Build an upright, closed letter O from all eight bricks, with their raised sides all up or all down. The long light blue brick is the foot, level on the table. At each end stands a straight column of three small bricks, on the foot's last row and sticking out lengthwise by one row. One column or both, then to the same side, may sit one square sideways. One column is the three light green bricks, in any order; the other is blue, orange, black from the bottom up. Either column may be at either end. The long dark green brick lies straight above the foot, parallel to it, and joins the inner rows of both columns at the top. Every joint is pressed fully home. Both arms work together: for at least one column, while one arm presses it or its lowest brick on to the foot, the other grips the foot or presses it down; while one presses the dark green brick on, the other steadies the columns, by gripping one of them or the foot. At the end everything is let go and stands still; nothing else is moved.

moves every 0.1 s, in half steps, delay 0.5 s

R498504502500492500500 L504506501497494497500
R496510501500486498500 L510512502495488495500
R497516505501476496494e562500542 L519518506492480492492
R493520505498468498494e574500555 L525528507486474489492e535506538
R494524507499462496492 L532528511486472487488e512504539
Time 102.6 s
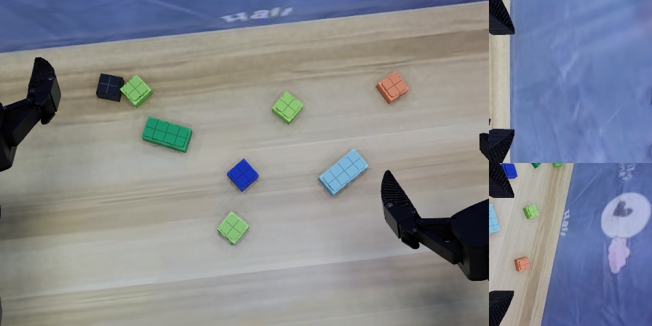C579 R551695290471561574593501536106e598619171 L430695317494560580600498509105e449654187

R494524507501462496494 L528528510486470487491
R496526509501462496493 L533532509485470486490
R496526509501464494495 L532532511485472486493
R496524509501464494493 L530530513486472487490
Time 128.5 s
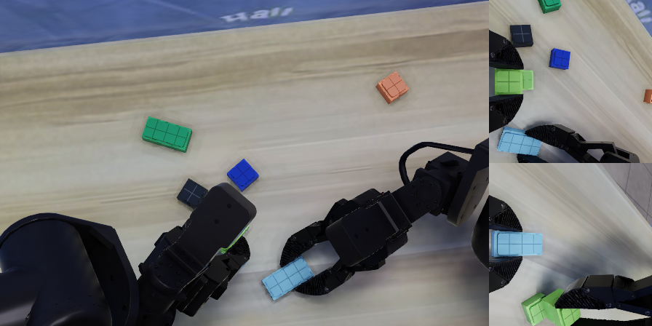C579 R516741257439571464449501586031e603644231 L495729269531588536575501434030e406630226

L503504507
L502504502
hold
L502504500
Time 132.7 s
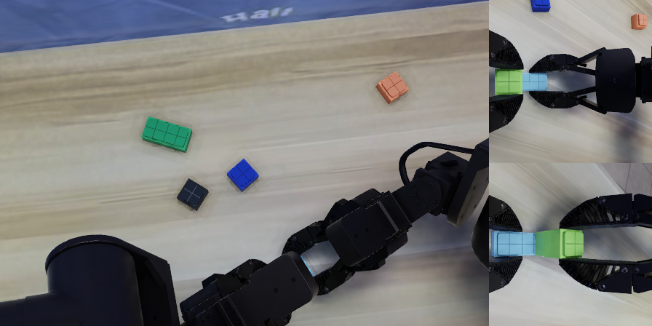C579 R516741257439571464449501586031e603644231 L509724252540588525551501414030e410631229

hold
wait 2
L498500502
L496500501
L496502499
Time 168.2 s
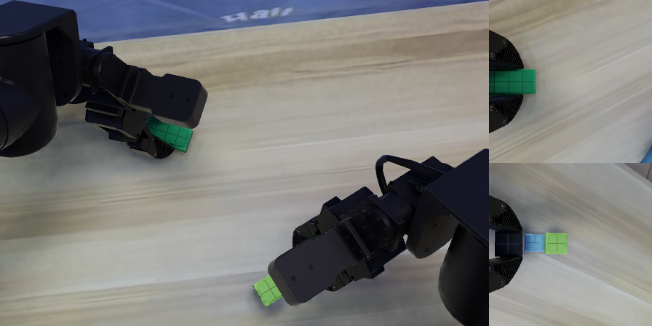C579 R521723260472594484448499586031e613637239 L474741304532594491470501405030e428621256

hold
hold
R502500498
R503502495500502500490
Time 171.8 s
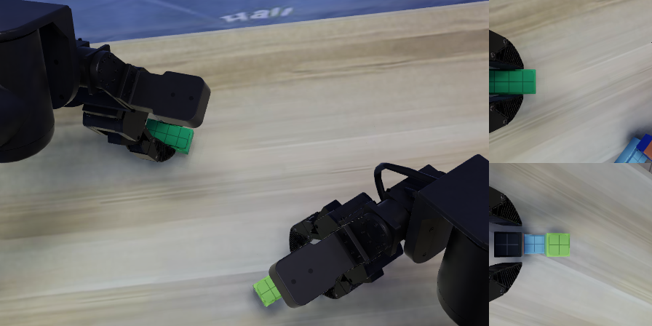C579 R520728259470594484449499586046e612637238 L476731301532594493476500403030e419614255

R508516508487502520500 L549480445498476498490
R507516504485502521500 L551480444498476498490
R508518508487502520500 L549480445498476498490
R508518510487502520500 L547480443498476498490
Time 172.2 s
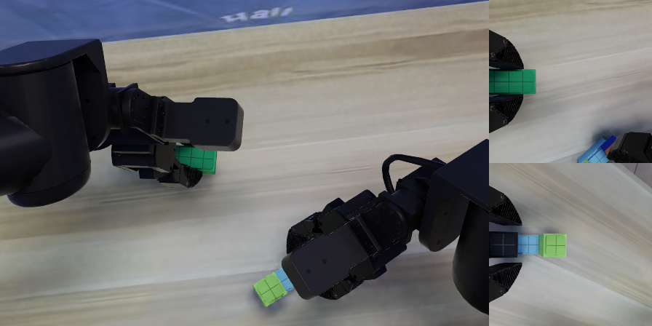C579 R520729258462590478448499586046e614636238 L485727292532595499493501400030e414613252

R502514509487502520500 L549480443500476498490
R502514511490502518500 L551480444498478498490
R500508508493502515500 L554480442499478496490
R501506506494502509500 L553478446499476496490
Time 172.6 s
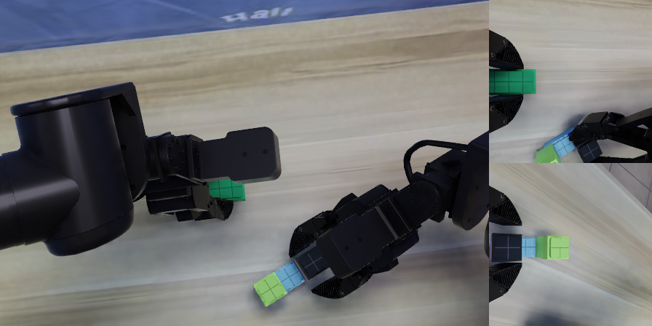C579 R520733258449580469448500586046e615635239 L494723281532595505511501401030e414620247

R499504506494500507500 L552480442497476497490
R497500505497500505460 L546482451498478498490
R499498506500502502460 L538486455498482498490
R498496502500502502463 L530490464497484497490e528528465
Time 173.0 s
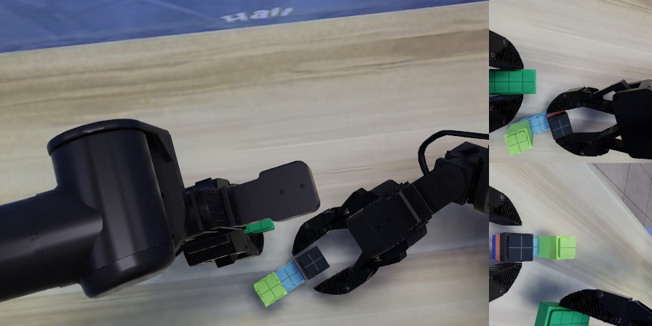C579 R521735258439571463448500586046e612637241 L502720272531595510526501404030e416628241

R498496502500500502470 L524492475497488497490e513510486
R500496502500500502470 L513506488500492500490
R500498502500500500470 L510512490
L508512490500498500490
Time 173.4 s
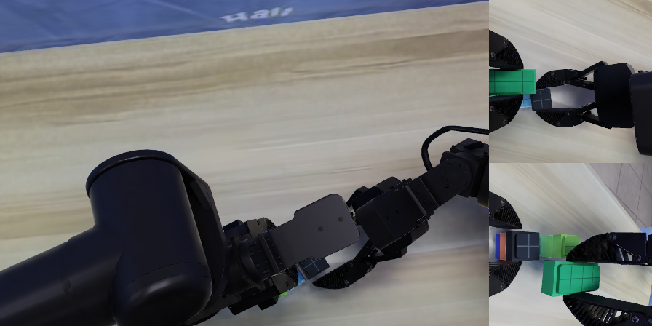C579 R521737259436566461448501586034e610638242 L511716261529594516543502410030e426642228

L503512495e488488518
R500500502 L503514497e482482527
L491518504
R500502500 L493518503
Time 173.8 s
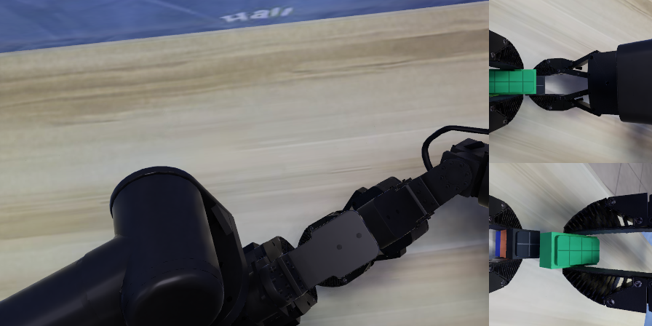C579 R521736259436566461448501586031e610638242 L515716257528594517550501413030e430646224

L496514501
L498506502e491490512
Le491490512
L495502503
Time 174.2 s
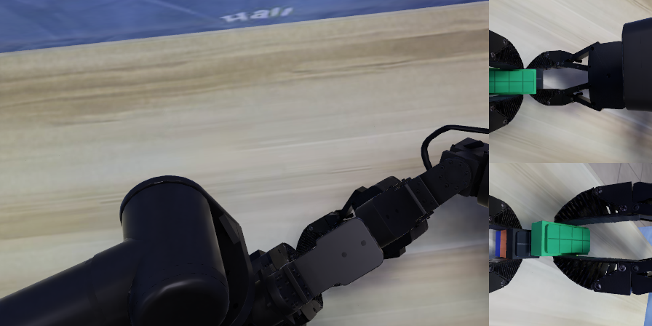C579 R521736259436566461448501586031e610638242 L517718255529594517550501414030e429644226

L496502501
L496502501
hold
hold
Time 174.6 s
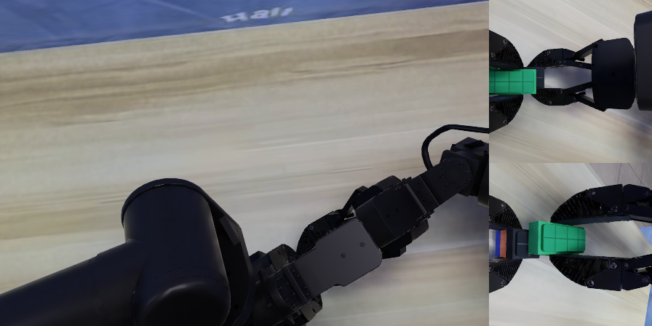C579 R521736259436566461449501586031e609638242 L517720255529594517550501414030e428643228

hold
hold
L498500500
L496500499
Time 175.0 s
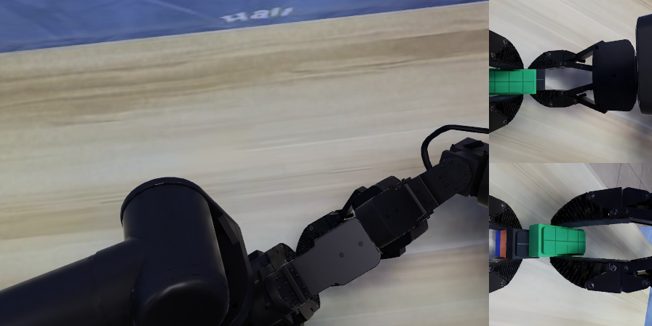C579 R521736259436566461449501586031e609638242 L516720256528594517550501414030e428643228

L496500499
L496500499e487488514
L496500499e488486518
L493500503
L496502501
hold
L500504498
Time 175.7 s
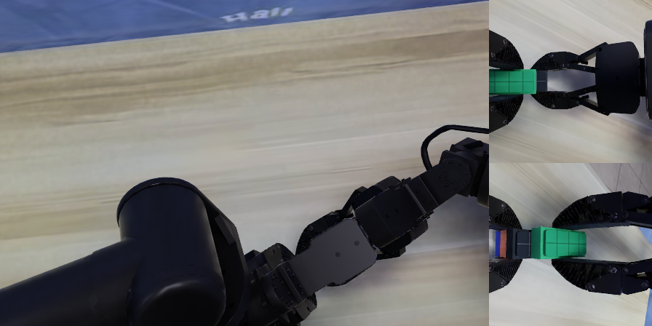C579 R521736259436566461448501586031e609638242 L515720255528594517551501414030e427642229

L500504500
L500504500e495492511
L500504500e495490511
L496504501
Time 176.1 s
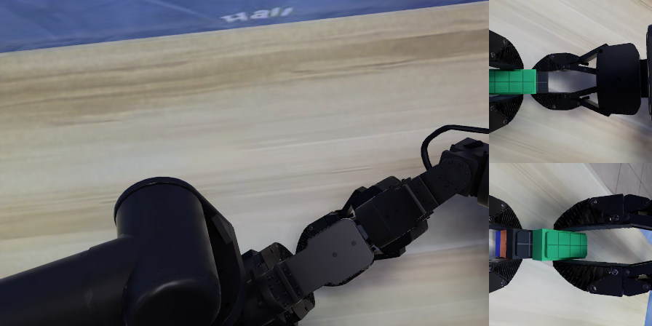C579 R521736259436566461448501586031e609638242 L515720256528594518550501414030e425641231

L498504500
L498504500
L498506500
L498508498
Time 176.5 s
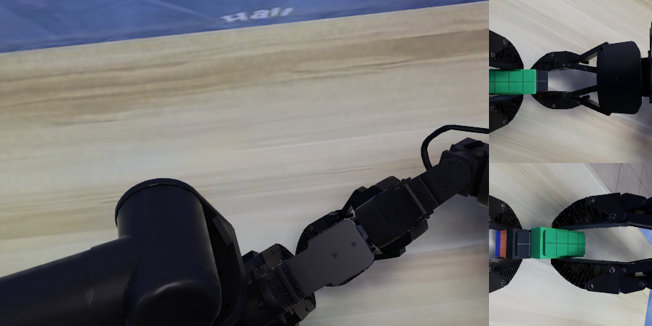C579 R521736259436566461448501586031e609638242 L515721255529594517551501414030e425640231

L497508497
L496508499
L496508499
L496508499
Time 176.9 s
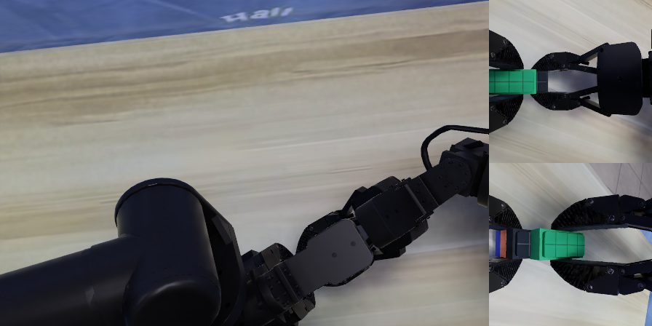C579 R521737259436566461448501586031e609638242 L515721256529594518550501414030e425640232

L496506499
L496506499
L496506499
L496506499
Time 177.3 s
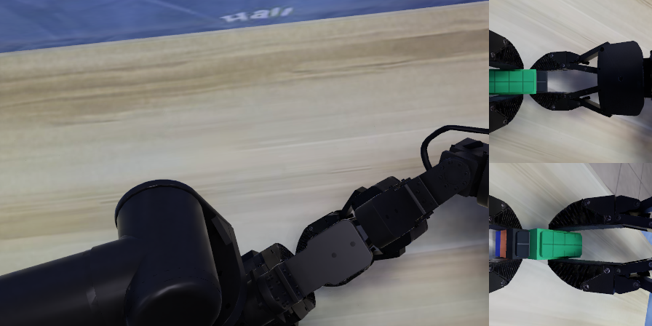C579 R521737259436566461448501586031e609638242 L515722256529594518551501414030e425640232

L496506499
L496506499
L496506499
R500500500500500500519 L498502500500500500519
R500500500500500500519 L500500500500500500519
R500498500500500500516 L498500500500500500517
R500500500500500500507 L500500500500500500507
R515494507 L495480497
R526486514 L489458494
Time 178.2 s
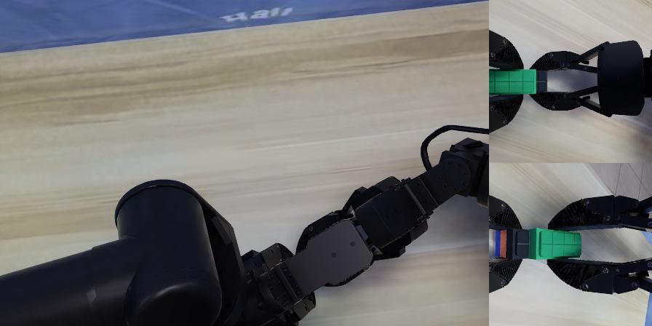C579 R521737259436566461448501586031e609638242 L515722256529594518550501414031e425640232

R540478523 L473448484
R543472526 L460450477
R543474526 L459456473
R543470526 L457462472
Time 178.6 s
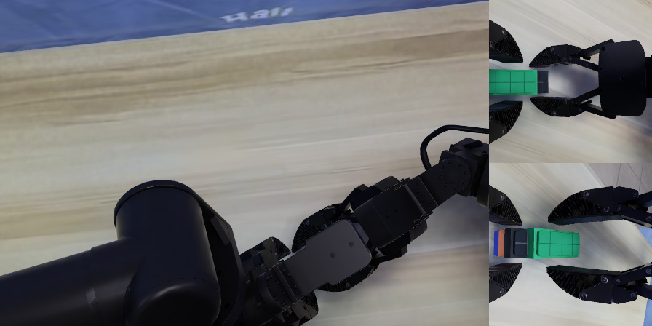C579 R521736259436566461448501586047e610638242 L515722256529594518550501414048e424639232

R545466526 L452468469e445468480
R545468526 L452474469e447464482
R527482516 L471482483
R520484511 L484488488
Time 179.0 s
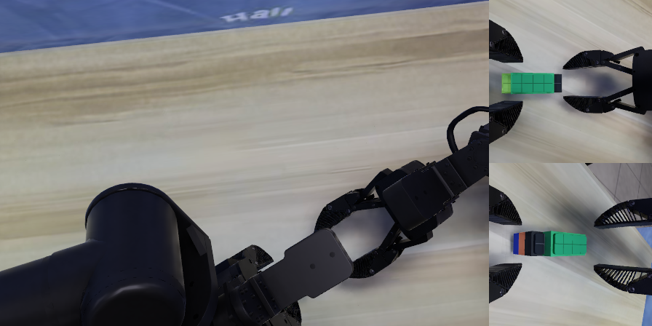C579 R528731264436566461449501586048e614634243 L508713252529594518551501414048e418637229

R520482511 L490490490
R524482513 L490492490
R518486510 L493492492
R515488507 L495494495
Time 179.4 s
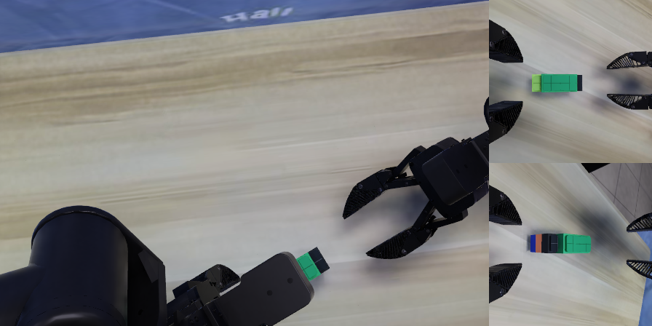C579 R537725269436566461449501586048e619629245 L499707247529594518551501414048e408632225

R511490505 L495494495
R511492505 L498496498
R511492505 Le494490509
R511492505 Le496490509
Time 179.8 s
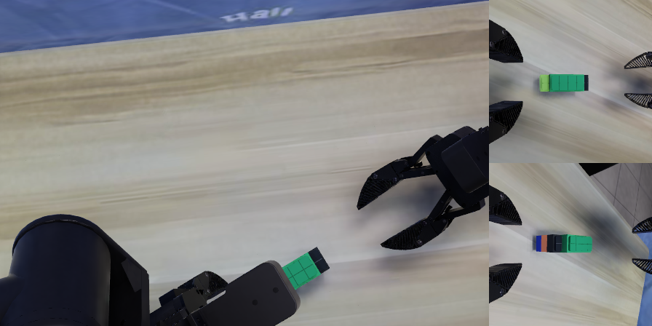C579 R541722271436566461449501586048e621627245 L496706245529594518551501414048e405630224

R511494505
R506496501
hold
hold
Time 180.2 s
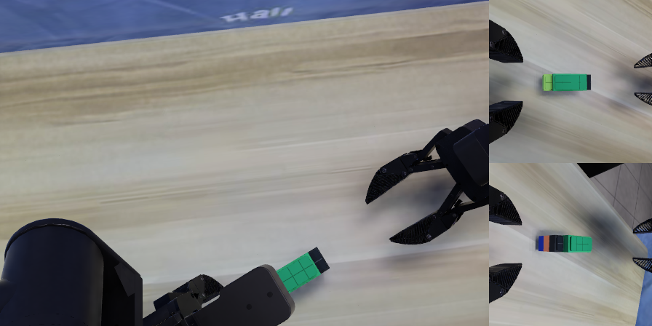C579 R543720273436566461448501586048e622625246 L495705244529594518551501414048e404629223

hold
hold
hold
hold
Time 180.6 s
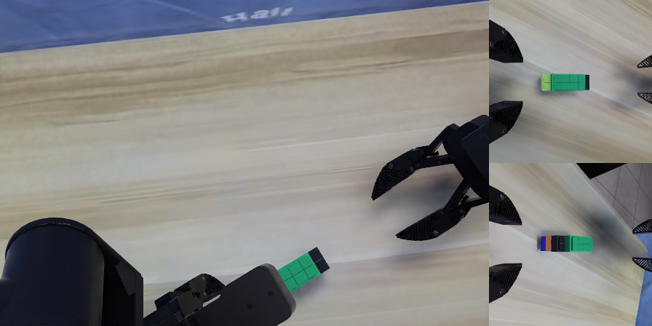C579 R544719274436566461449501586048e623624246 L496705245529594518550501414048e404628224

hold
hold
hold
hold
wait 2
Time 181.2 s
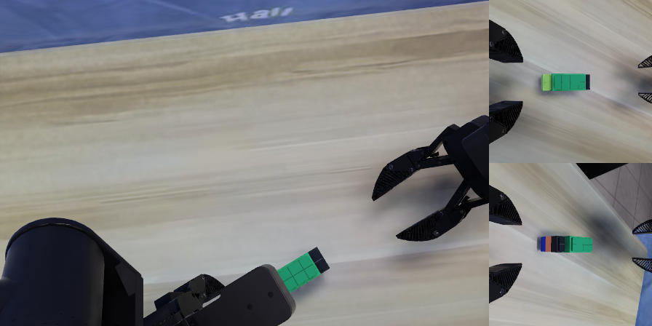C579 R544719273436566461448501586048e623624246 L496705244529594518550501414048e404628224

hold
hold
hold
hold
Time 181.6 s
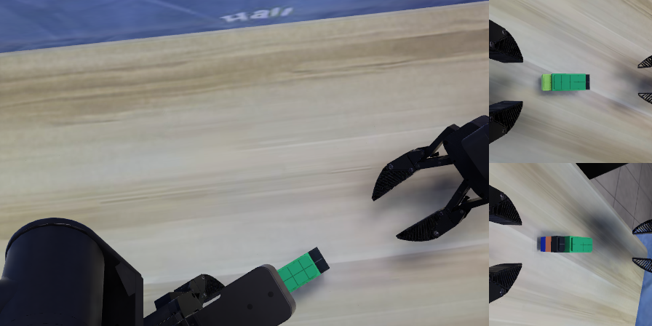C579 R544719273436566461448501586048e623624246 L496705244529594518550501414048e404628224

done
